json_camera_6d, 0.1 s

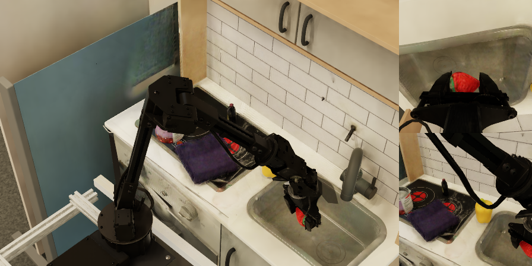R 198 156 1277, 21 58 78, -55 -59 59, 40. Camera 1103, 0 -71 -70
{"arm": {"position": [0.198, 0.156, 1.277], "rotation": [-0.804, 0.561, -0.198, -0.555, -0.588, 0.589], "gripper": 0.040}}

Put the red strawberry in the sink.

{"arm": {"position": [0.214, 0.183, 1.295], "rotation": [-0.809, 0.553, -0.200, -0.550, -0.590, 0.591], "gripper": 0.000}}
